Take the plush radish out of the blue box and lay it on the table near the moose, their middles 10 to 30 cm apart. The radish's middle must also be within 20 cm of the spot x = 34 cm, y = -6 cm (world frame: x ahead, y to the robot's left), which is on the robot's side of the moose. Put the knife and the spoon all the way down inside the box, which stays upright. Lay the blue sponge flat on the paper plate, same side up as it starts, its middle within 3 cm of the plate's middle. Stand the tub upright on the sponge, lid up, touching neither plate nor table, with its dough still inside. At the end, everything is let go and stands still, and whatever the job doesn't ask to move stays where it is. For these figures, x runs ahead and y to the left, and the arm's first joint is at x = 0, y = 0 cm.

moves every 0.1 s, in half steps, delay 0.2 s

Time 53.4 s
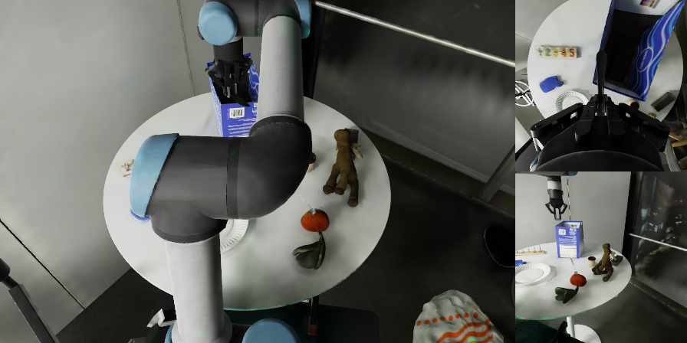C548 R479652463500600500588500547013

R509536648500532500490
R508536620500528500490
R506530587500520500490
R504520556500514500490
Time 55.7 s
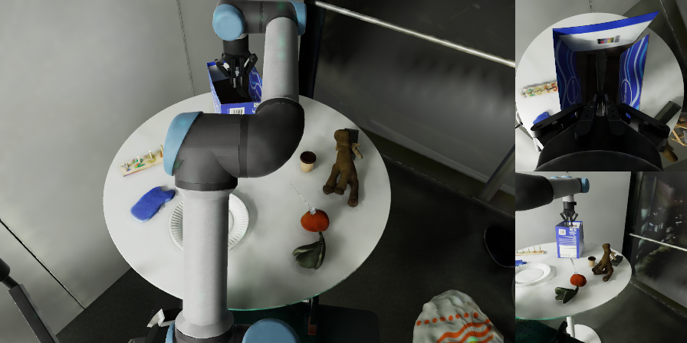C548 R481669490500600499596501528013

R500538498503500496490
R500538498503500494490
R500538498503500494490
R500538498503498494490
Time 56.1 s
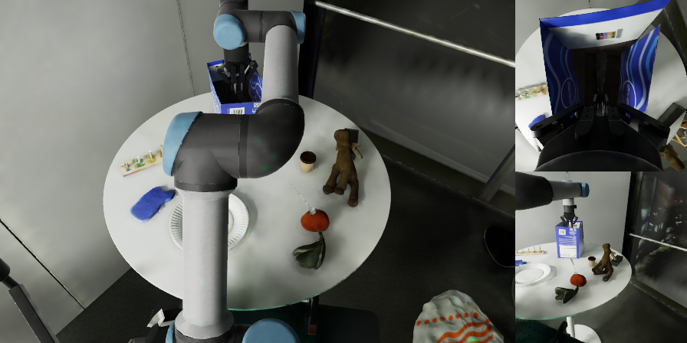C548 R482675490500600499596500528013

R501538496503498494490
R501538496503498494490
R501538496503498494490
R500538498
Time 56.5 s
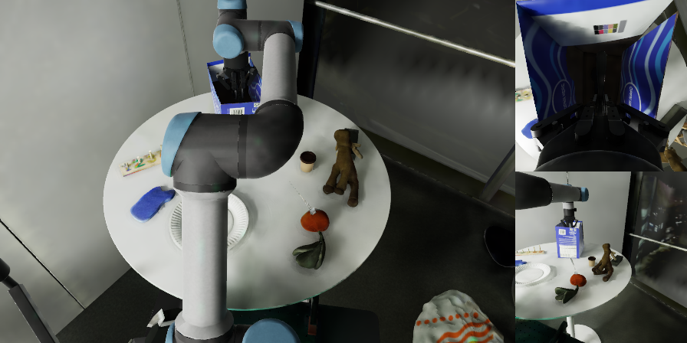C548 R482681491503600500596497528013

R500538498503500494490
R500538498
R500538498
R500538498501500494490
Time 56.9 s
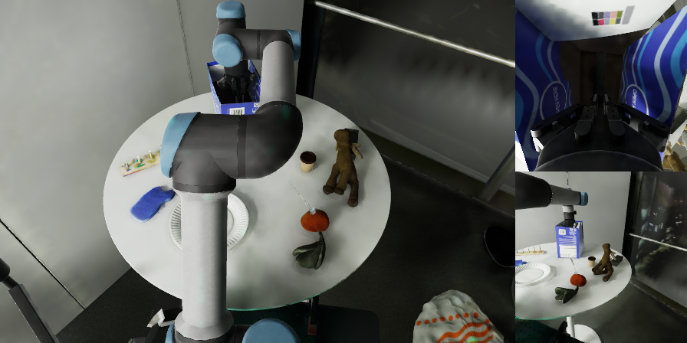C548 R482686491505600501596495528013

R500540498
R502542498501498494490
R500546498
R500548498
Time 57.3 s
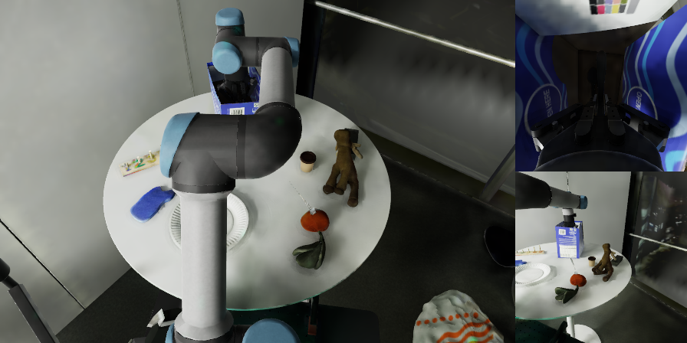C548 R483690491506600502596493528013

R498550498
R498550498
R498550498
R498550498
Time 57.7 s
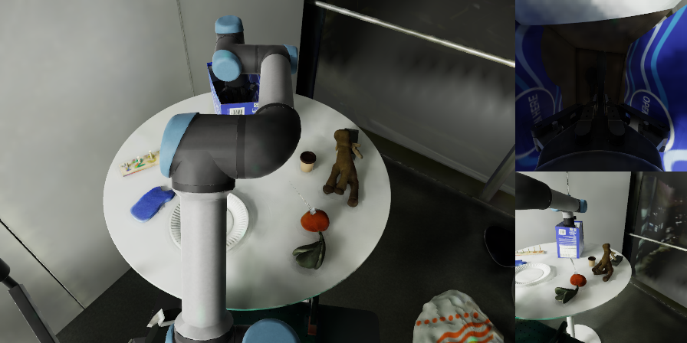C548 R483696491508600502596492528013

R498550498
R498550498
R499550496
R499550496
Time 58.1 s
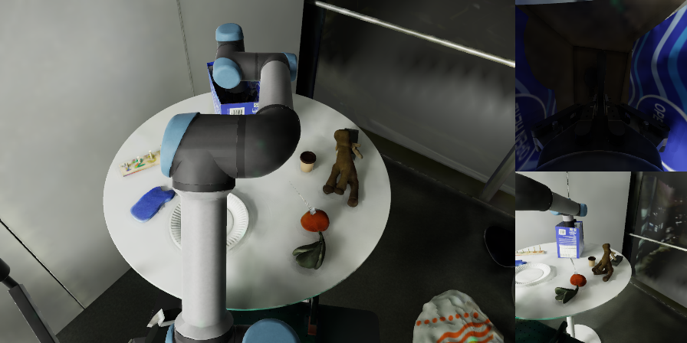C548 R483701491508600502596492528013

R499550496
R498550498
R498548498
R498546498
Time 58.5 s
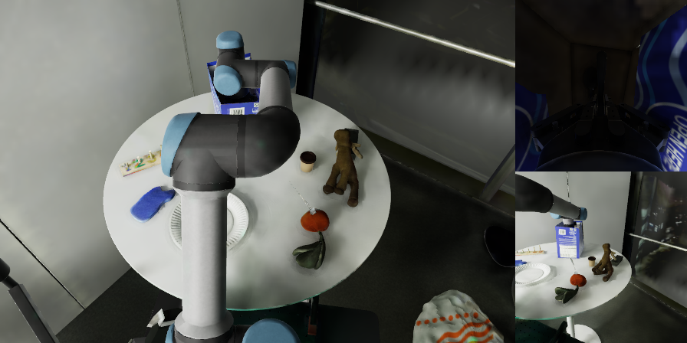C548 R483707491508600502596492528013

R498540498
R498536498
R498530498
R499524496
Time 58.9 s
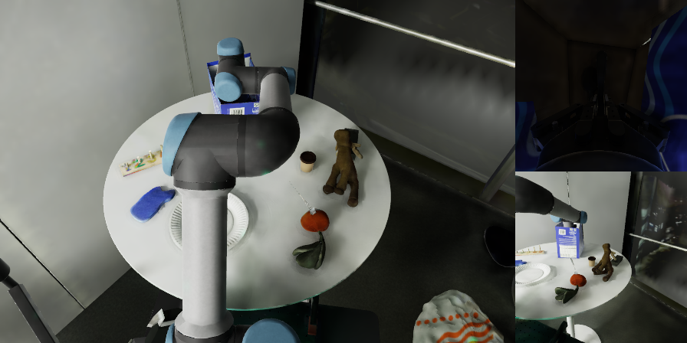C548 R483712491508600502596492528013

R499516496500500500514
R499512496500500500509
R498508498500500500509
R498506498500500500509
